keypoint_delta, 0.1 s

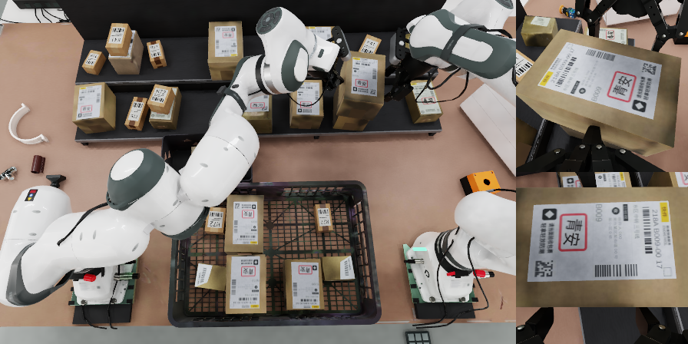R 380 799 567, -32 95 5, 17 1 99, 89. L 241 786 583, 64 76 10, 17 -1 -99, 0. Camera 1040, -1 94 34, 100 1 0

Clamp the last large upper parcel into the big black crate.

R474482504485493497487494505 L522487488501499495502500495
